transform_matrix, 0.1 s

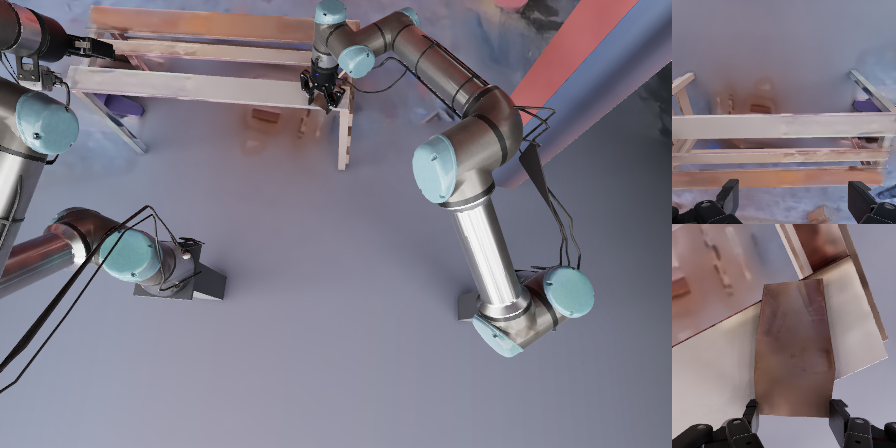R 537 119 460, -22 10 -97, -44 -90 1, 60. L 369 557 847, 49 -1 -87, 3 100 0, 87. Camera -143 19 1517, 28 2 -96, 8 -100 1
right matrix: 0.869 -0.443 -0.219 0.537 -0.432 -0.897 0.098 0.119 -0.240 0.009 -0.971 0.460; gripper: 0.060
left matrix: -0.872 0.029 0.489 0.369 0.026 1.000 -0.012 0.557 -0.489 0.002 -0.872 0.847; gripper: 0.087

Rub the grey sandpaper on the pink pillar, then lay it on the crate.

right matrix: 0.970 0.020 -0.243 0.516 0.019 -1.000 -0.007 0.097 -0.243 0.002 -0.970 0.459; gripper: 0.044
